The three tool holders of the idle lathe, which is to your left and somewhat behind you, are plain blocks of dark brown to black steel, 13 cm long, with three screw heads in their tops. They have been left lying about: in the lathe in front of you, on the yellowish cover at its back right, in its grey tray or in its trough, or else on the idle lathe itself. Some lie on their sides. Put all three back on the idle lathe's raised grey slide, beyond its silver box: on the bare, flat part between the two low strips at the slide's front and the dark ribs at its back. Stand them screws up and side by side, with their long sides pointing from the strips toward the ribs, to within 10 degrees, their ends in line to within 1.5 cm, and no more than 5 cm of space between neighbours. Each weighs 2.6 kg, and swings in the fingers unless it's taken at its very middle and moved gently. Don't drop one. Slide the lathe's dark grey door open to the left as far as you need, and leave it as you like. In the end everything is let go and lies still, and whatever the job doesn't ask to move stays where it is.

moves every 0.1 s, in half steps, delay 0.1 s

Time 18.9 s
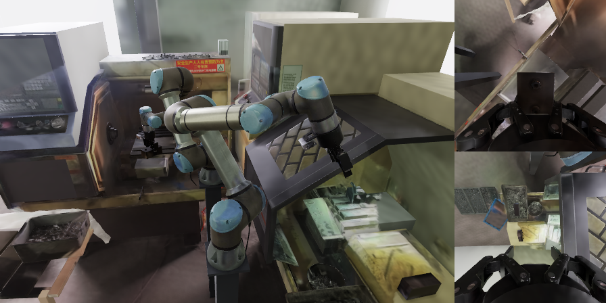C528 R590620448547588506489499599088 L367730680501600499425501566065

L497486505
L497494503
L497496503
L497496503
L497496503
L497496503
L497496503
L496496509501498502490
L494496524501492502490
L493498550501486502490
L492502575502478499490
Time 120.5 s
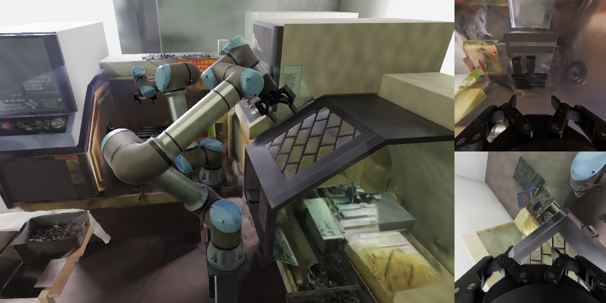C528 R552591485559578482441558556088 L357654726492581558401500486083

R517474396494540502500
R507478405496536501500
R499480415496532501500
R494482425499528502500
R492486440499522502500
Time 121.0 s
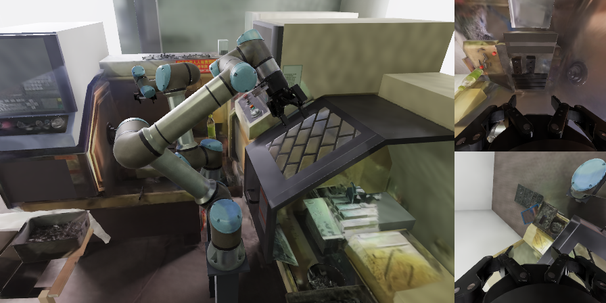C528 R554587465551578465456559568088 L357654726492581558401500486083

R491490453499518502500
R493492467498512501500
R495494481498508501500
R498496492
hold
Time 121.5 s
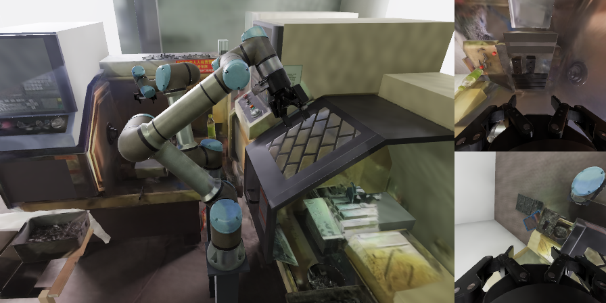C528 R553585457546578458463559572088 L357654726492581558401500486083

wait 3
R510506499
R539520499503502503500
R583542500504504507500
R628570496508508512500
R661602489508510514500
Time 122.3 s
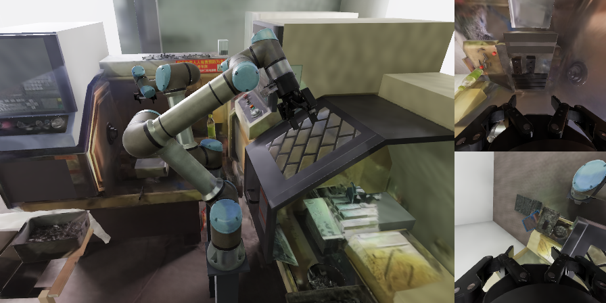C528 R562589457543580459463557573088 L357654726492581558401500486083

R682634474513512517500
R693668461516512519500
R693702440518514520500
R681736425518516520500
R609660445512512513500
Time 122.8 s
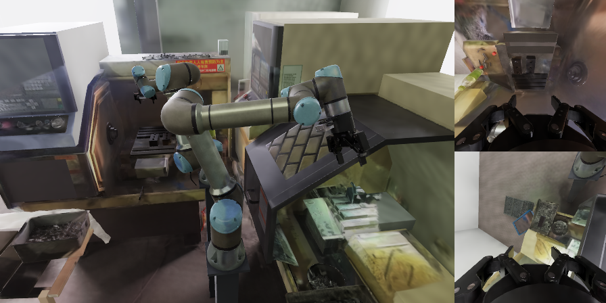C528 R603624449528589465464544582088 L357654726492581558401500486083

R589674440514512513500
R581706426518514514500
R571688433516512512500
R546690433515512510500
R528712430517514510500
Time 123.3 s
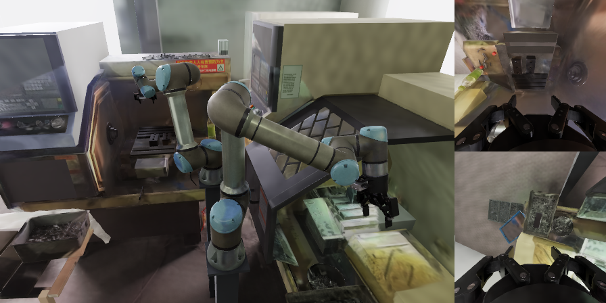C528 R624666434515595474469530590088 L357654726492581558401500486083

R522692436516512512500
R502678446517512510500
R486688448519514509500
R464748437524520510500
R452714455521518509500
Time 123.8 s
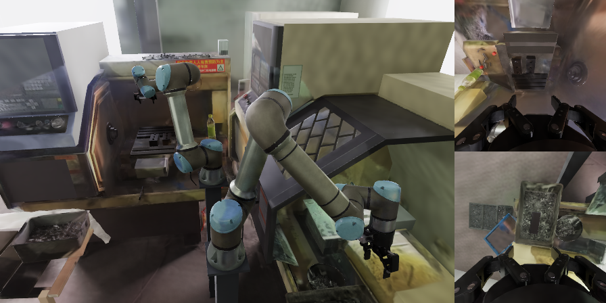C528 R625718418504599488479512597088 L357654726492581558401500486083

R446680469519514507500
R449644481516512506500
R456604490513510503500
R472562495509506502500
R487526497
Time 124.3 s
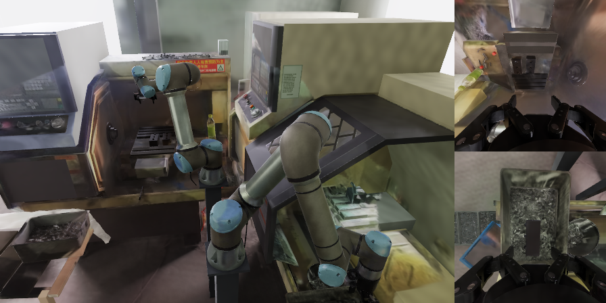C528 R615747414500600499487501599088 L357654726492581558401500486083

R498506499
R499500498
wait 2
R498512501
R497524503
R497532503
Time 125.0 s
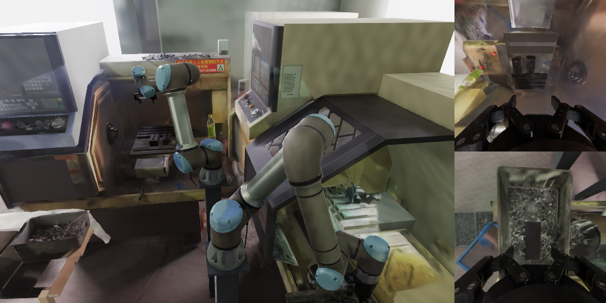C528 R614750414500600500487500599088 L357654726492581558401500486083

R497532503
R497532503
R497534503
R497534503
R497534503500502500500
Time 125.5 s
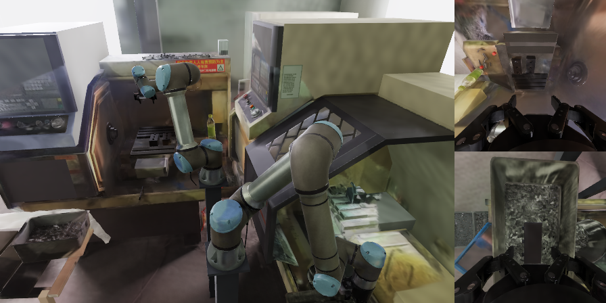C528 R614757414500600500487500599088 L357654726492581558401500486083

R499532502
R499532502
R501532502
R501532502
R501532502
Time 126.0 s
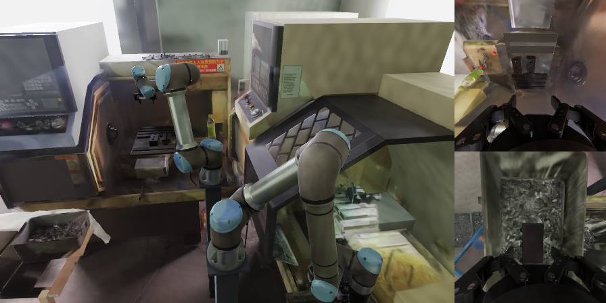C528 R613764415500600500488500599088 L357654726492581558401500486083

R501532502
R500522500
R500520500
R500520500
R500522500
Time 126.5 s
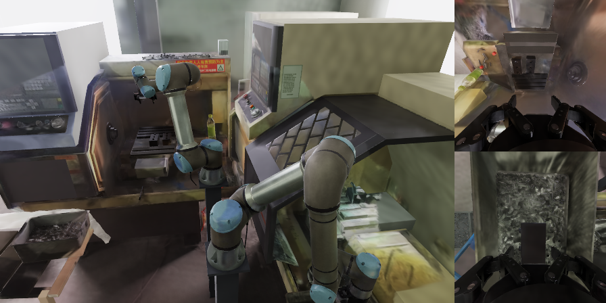C528 R613770415500600500488500599088 L357654726492581558401500486083

R502518499
R500516500
R500512500
R500506500
R502500499500500500460
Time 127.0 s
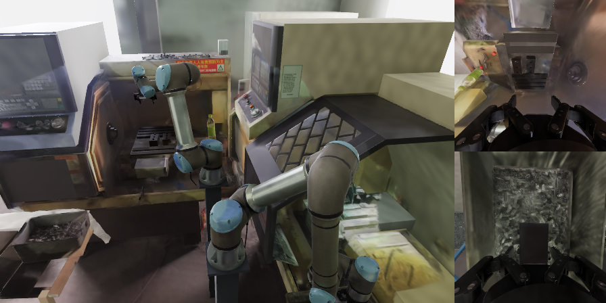C528 R613774415500600500488500599088 L357654726492581558401500486083

R500500500500500500460
R500500500500500500460
R500500500500500500460
R500500500500500500460
R500498500500500500460
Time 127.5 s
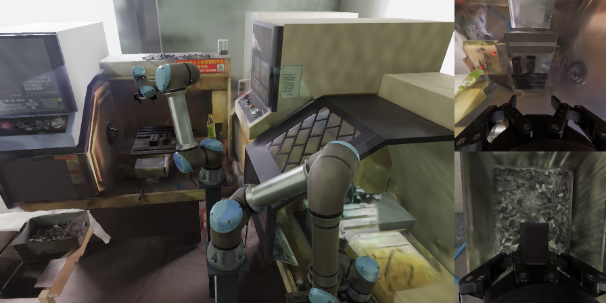C528 R613774415500600500488500599052 L357654726492581558401500486083

R500498500500500500460
R500498500500500500460
R500492500
R500488500
R502476499
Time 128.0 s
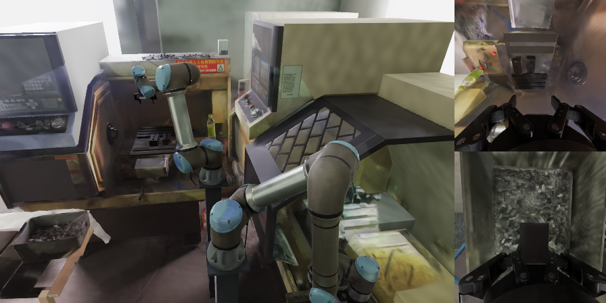C528 R612773415499600501488499599052 L357654726492581558401500486083

R505466496
R505458496
R505460496
R505472496
R506486498
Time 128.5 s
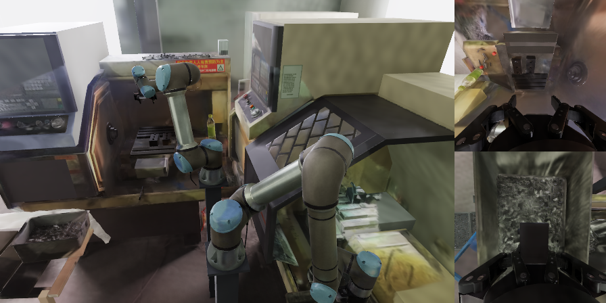C528 R613767415499600501488499599052 L357654726492581558401500486083

R504494499
R505496496
R505496496
R505496496
R505496496
R505496496
R505486496
R505476496
R505458496
R506448498
R504430499
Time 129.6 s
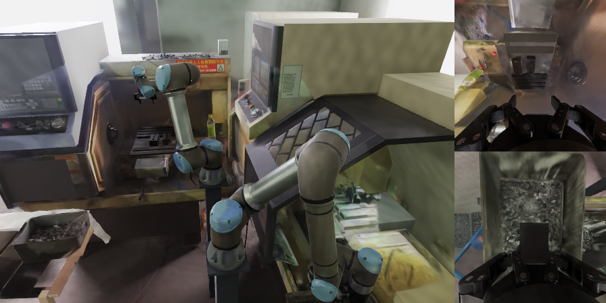C528 R613762415499600501488499599052 L357654726492581558401500486083

R502420499
R497406503
R491400505
R480394510498498499490
R473394514498496499490
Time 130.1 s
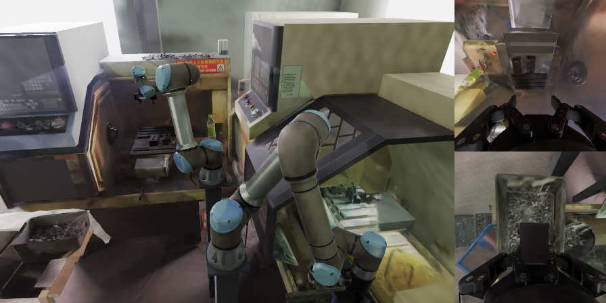C528 R610742417499600501488499599052 L357654726492581558401500486083

R466390518
R466388520499496498490
R462384521499496498490
R462382521
R460380521499496498490
